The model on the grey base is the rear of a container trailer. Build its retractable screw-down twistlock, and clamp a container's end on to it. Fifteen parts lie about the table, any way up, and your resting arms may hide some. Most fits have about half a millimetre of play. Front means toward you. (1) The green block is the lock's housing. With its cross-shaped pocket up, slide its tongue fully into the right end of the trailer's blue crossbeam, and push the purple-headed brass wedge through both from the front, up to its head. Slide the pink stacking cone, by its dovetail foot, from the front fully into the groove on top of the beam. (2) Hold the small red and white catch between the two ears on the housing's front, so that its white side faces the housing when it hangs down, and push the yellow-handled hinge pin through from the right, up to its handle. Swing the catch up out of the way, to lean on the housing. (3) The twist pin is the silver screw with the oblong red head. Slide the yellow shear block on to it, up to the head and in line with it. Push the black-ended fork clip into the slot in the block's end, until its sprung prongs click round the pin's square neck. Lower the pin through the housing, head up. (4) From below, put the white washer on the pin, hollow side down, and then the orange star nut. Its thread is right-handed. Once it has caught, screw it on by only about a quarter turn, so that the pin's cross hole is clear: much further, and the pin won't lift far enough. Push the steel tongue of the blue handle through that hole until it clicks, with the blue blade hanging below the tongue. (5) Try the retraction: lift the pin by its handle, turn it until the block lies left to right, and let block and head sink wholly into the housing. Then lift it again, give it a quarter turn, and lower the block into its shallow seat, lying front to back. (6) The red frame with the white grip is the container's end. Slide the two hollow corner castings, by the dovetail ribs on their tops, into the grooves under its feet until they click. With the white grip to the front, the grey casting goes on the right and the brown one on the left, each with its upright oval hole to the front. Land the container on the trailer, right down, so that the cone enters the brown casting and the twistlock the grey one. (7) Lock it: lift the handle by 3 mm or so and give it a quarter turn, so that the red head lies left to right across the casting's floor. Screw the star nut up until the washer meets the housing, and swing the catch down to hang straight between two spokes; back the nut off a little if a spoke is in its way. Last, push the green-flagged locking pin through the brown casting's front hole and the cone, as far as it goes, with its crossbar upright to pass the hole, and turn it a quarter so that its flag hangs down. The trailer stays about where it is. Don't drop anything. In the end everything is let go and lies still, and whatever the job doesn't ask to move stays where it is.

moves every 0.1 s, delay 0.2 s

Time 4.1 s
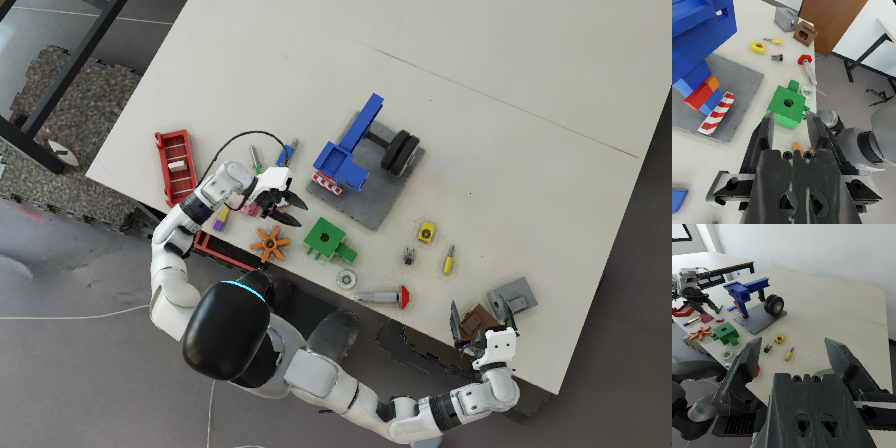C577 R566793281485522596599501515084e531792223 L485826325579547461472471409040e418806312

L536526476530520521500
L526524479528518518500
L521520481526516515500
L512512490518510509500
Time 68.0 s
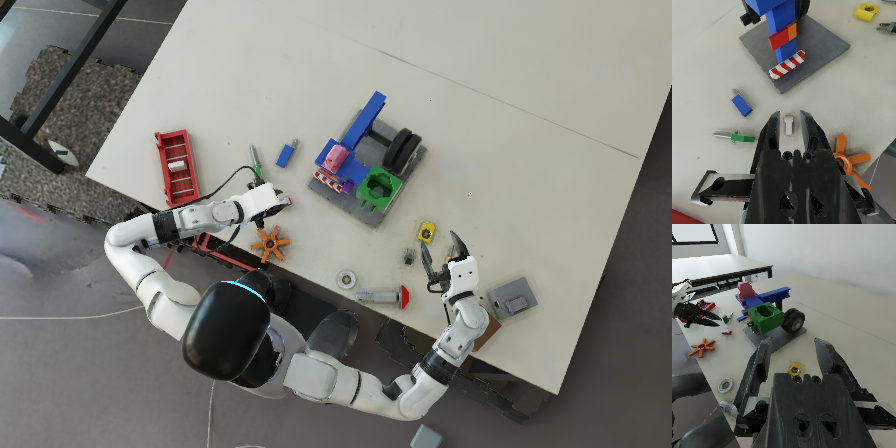C577 R549796311470519594595500530056e534794234 L469835340570561538540510409026e397794307

L489509500495499503500
L496502501
L496501503
L497501503
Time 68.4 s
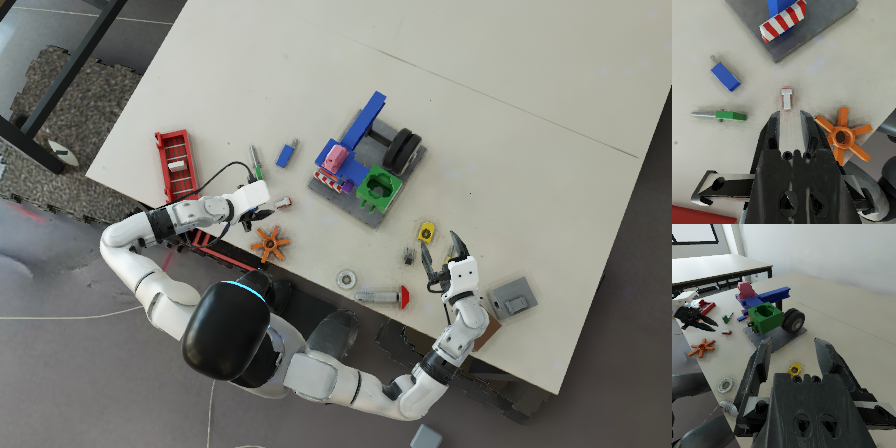C577 R549796311470519594595500530056e534794234 L463842338565571527538501407026e396792306

L497500503
L498500502
hold
hold
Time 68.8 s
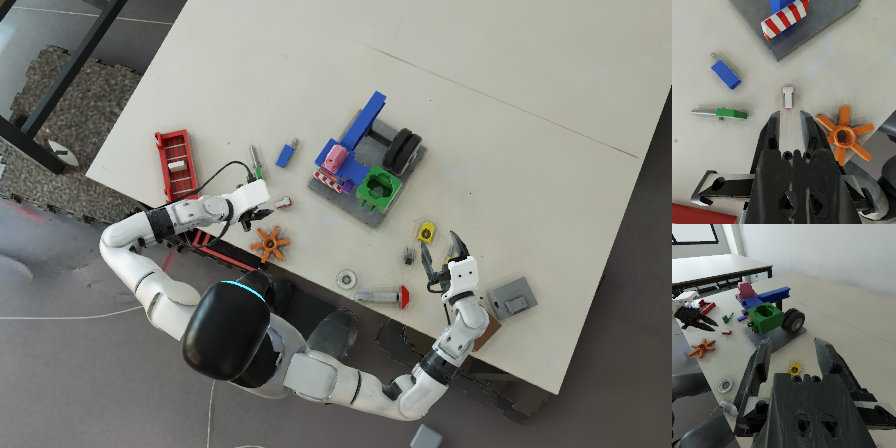C577 R549796311470519594595500530056e534794234 L462842338565571527538501408026e396792306

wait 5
L506505503500501500500
L512511506499502499500
L515515508
L514517508
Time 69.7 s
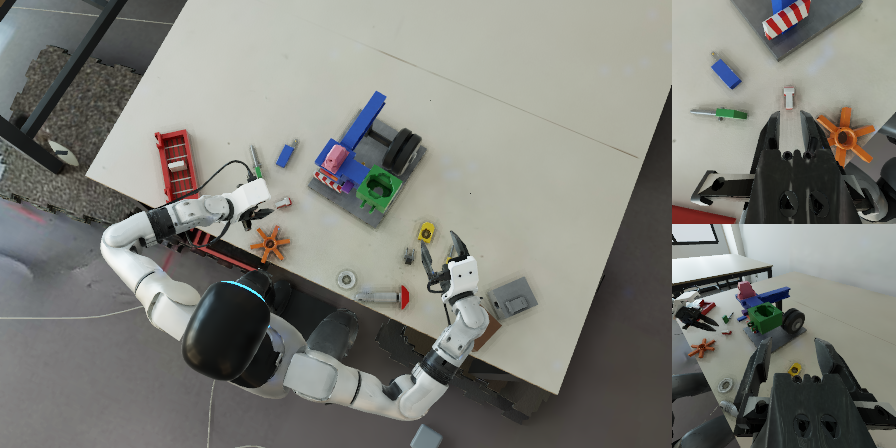C577 R549796311470519594595500530056e534794234 L464843339566571526539499408026e397794307

L511512506
L508508504
L504504502
L504501500
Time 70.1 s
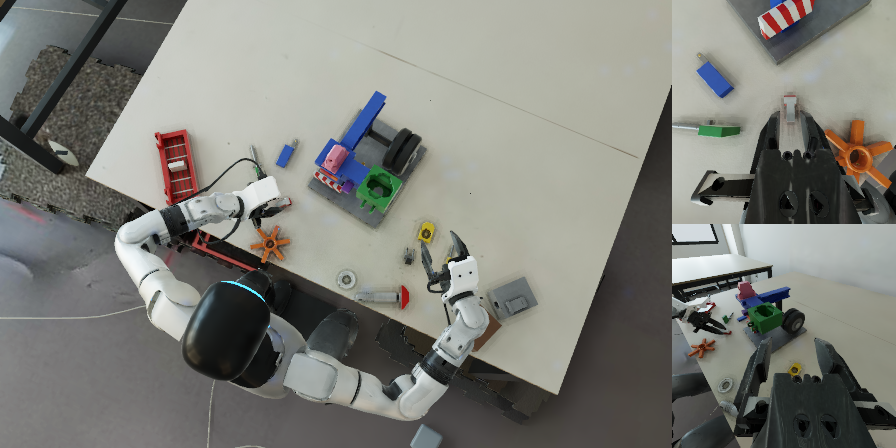C577 R549796311470520594595500530056e534794234 L468848341565571526539498408026e401798308

L504499500
L504499499
L504499499
L504499499
L503499499
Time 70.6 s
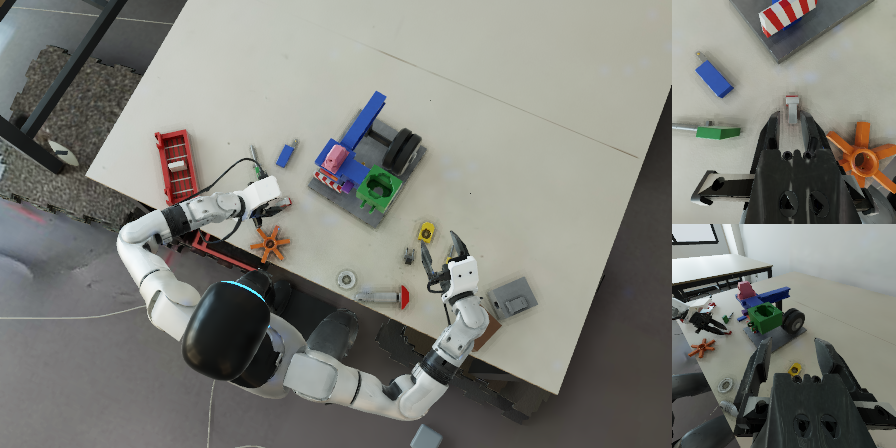C577 R549796311470520594595500530056e534794234 L468849341565571526539498408026e402798308

L502499500
hold
hold
L500500500500500500474
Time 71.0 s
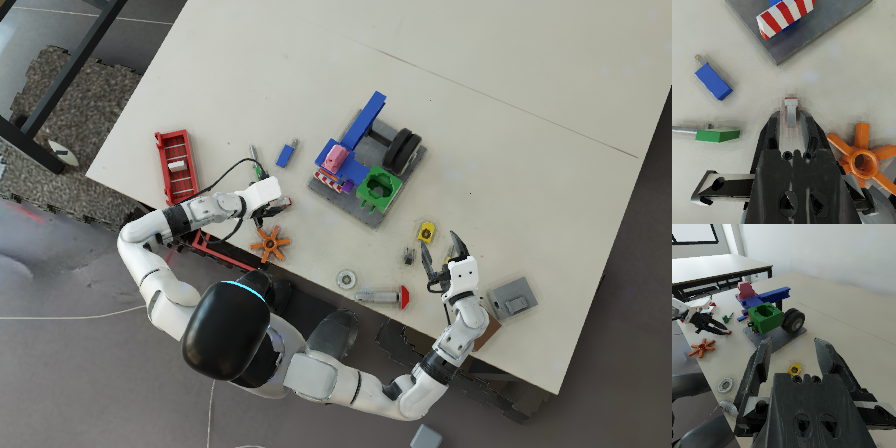C577 R549796311470520594595500530056e534794234 L469848341566571526538499407026e402799309

L500500500500499500474
L500500500500499500488
L500500499500500500491
L500500499500500500491
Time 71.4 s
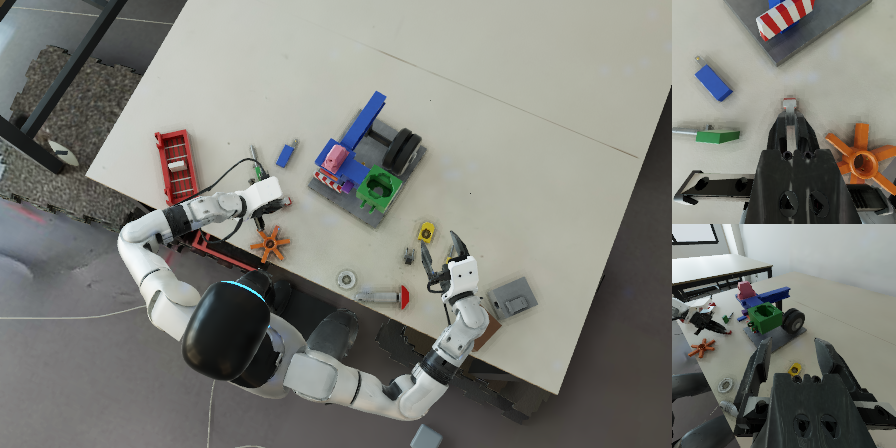C577 R549796311470520594595500530056e534794234 L469848341566571526538500407009e402799309

L500500499500500500491
hold
hold
hold
